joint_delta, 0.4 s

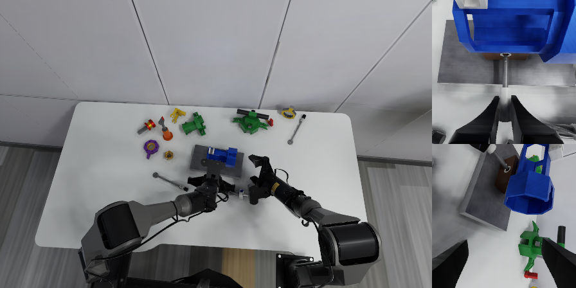R joints 11 97 -24 -39 -37 -61, 328 -160 82, 64 51 -58, 60 15 79, 88. L joints -59 117 -68 44 35 -87, 293 -18 46, 49 -5 -87, -12 -99 -1, 14. Camera 58 -45 958, 38 3 -92, 5 -100 -1

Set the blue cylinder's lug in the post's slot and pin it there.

R500500500500500500501 L514507487492493523486
